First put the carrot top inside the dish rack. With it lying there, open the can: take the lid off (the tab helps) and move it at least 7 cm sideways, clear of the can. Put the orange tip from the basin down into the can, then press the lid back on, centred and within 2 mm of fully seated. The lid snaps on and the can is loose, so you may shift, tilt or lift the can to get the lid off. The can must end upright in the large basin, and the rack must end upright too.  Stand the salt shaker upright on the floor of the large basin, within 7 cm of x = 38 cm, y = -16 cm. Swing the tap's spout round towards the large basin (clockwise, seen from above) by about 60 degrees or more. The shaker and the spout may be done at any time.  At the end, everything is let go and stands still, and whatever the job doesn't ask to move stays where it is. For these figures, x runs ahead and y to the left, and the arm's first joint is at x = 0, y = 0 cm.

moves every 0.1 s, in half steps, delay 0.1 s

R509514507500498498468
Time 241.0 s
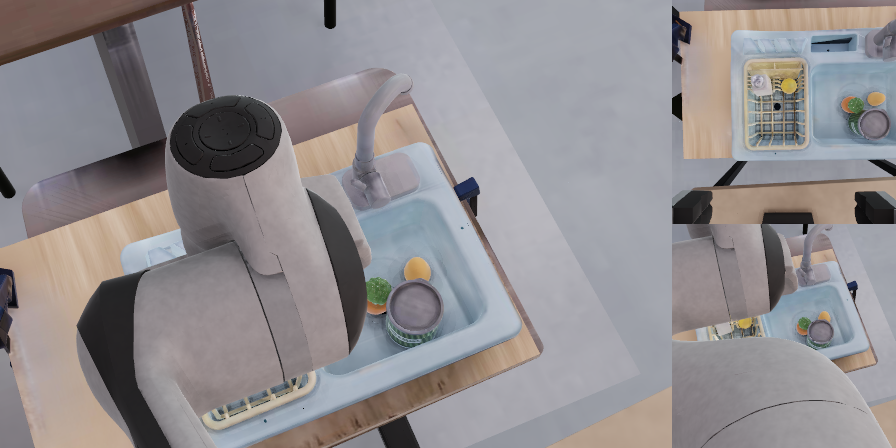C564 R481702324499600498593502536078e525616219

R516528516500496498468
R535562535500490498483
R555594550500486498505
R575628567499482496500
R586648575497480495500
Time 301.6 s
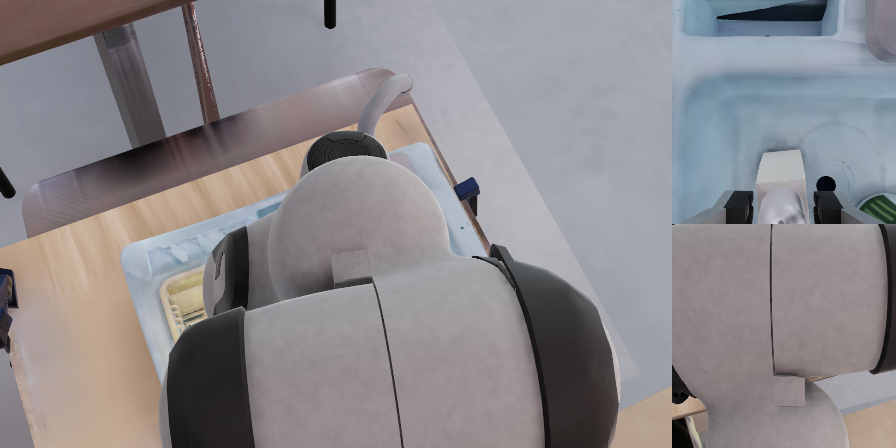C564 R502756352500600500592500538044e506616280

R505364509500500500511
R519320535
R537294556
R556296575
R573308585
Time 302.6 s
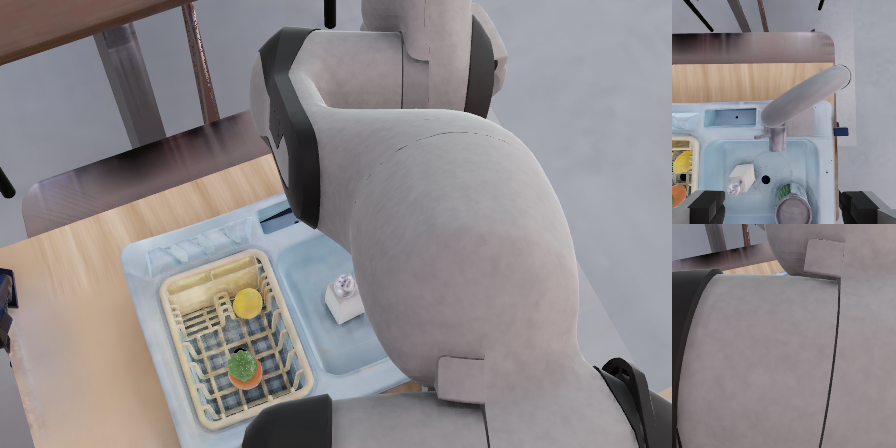C564 R514712378498600503593501537064e513612269

R507512677494496497500
R511544635494496497500
R517560595494498497500
R519556551
R519542525
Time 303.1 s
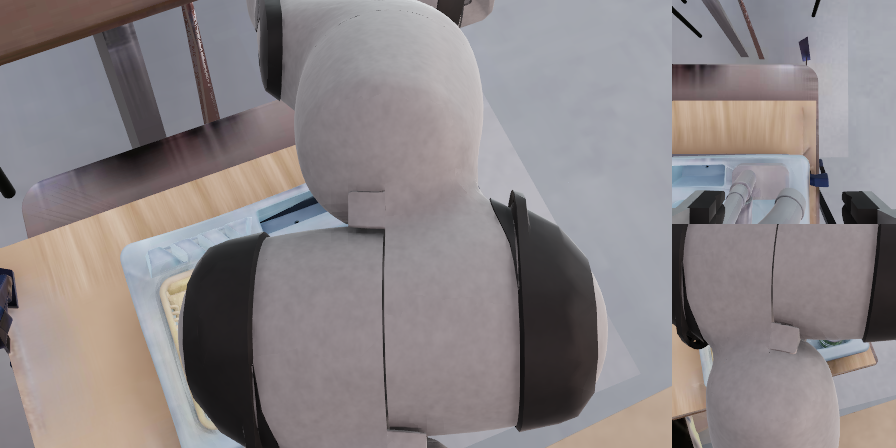C564 R515721403501600500593499537064e506622292

R521510507503498505500
R525484495505498507500
R532468490505498507500
R537464483505498507500
R542464474505498505500
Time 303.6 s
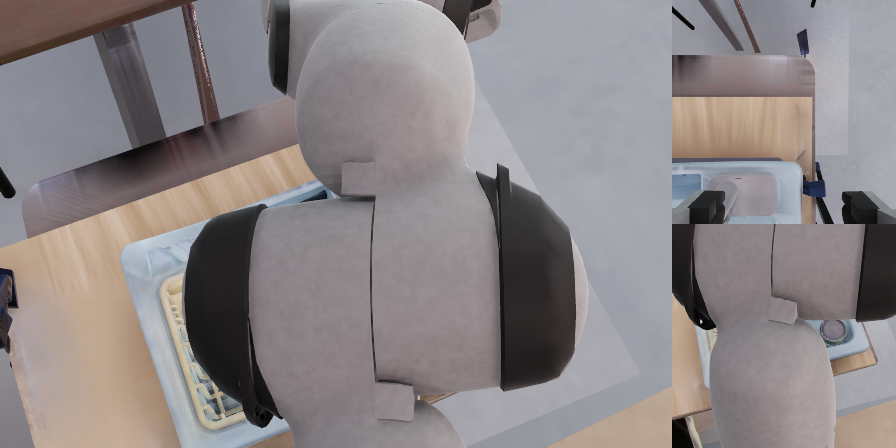C564 R519729404502600498593499537064e505625298

R543464466505498505500
R542462458505498505500
R541458451505498505500
R536456445505498505500
R531456440505496505500
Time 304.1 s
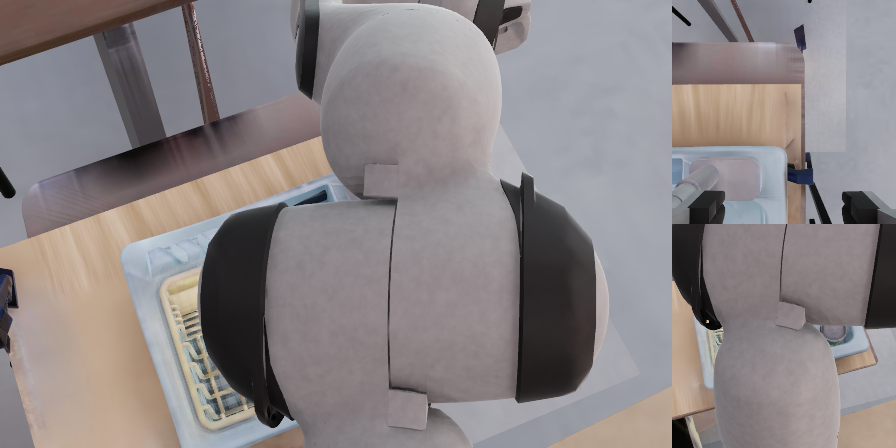C564 R526730400502600498593499537064e508624297

R523456439505496505500
R519458440506496503500
R514458445506496503500
R511460451506496501500
R509462463506496501500
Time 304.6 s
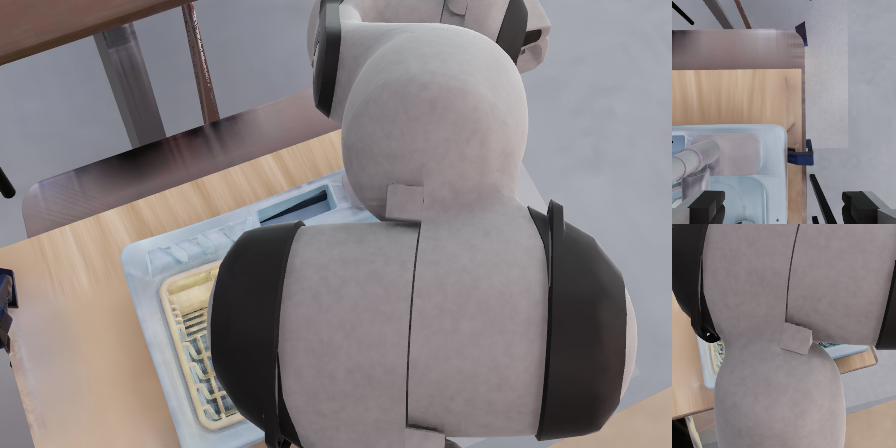C564 R529729393500600498593501536064e510621292

R510462471504496501500
R514446488504496499500
R520430503504494499500
R517394496504494499500
R514364488502494498500
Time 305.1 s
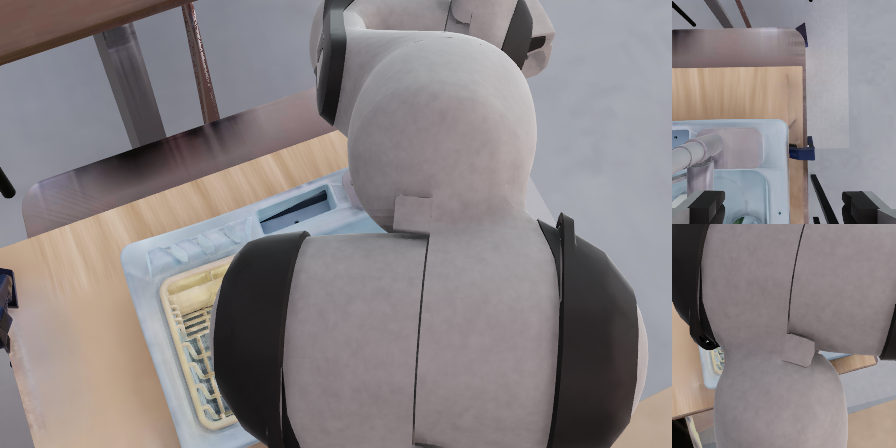C564 R530727392499600499593501536064e510619289

R501366450
R490378414
R486406401
R480430398
R483450419
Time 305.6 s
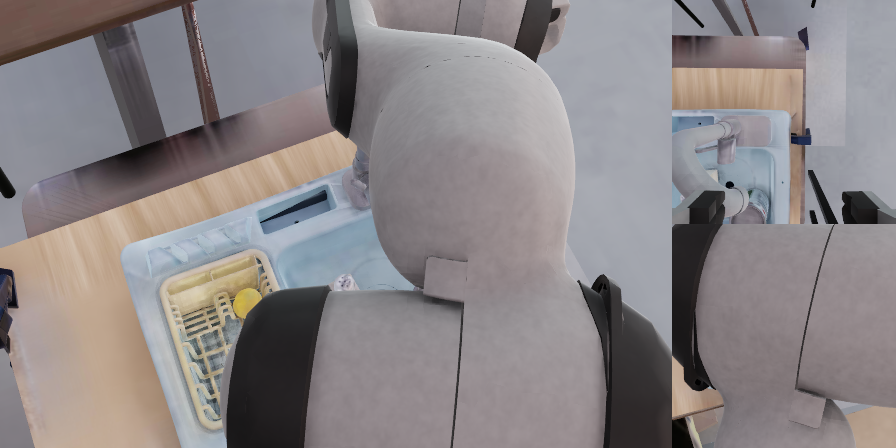C564 R529713387499600499592501539064e513615279

R488460442
R495466463
R500468474
R501468480
R499468482
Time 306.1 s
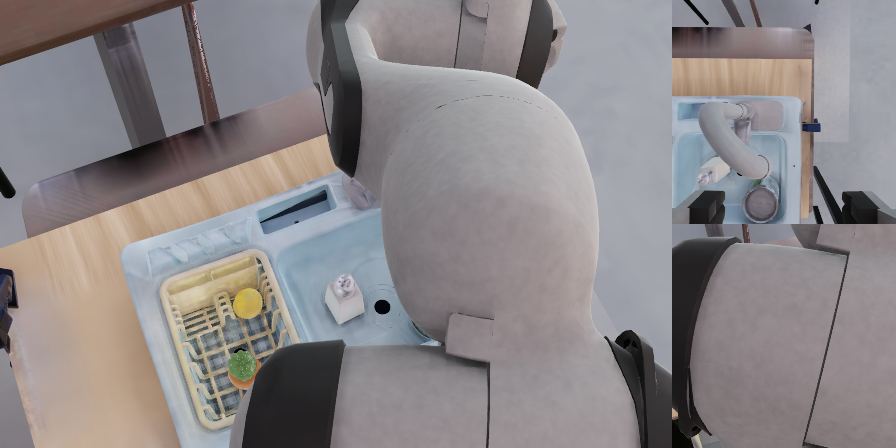C564 R528711380499600499592501539064e515612271

R498472484
R502478488
R503490492
R506498499
R506506503
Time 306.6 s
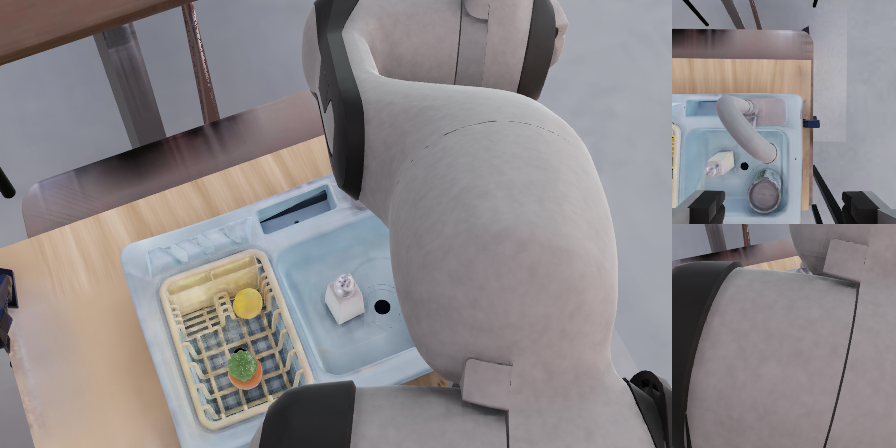C564 R527706378500600500592500539064e516611267

R503508505
R501506506
R501506508
R501504508
R501504508
R503504508
R503504508
R503504508
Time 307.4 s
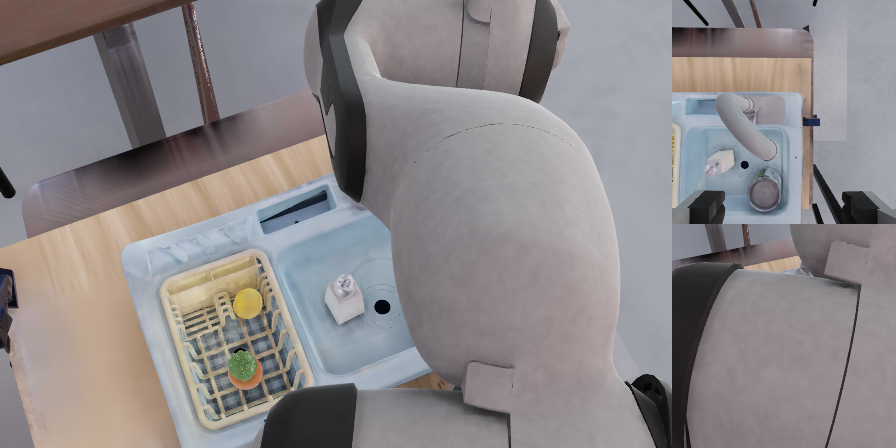C564 R527707377500600500592500538064e516611266

R503502508
R501500508
R501498506
R499498504
hold
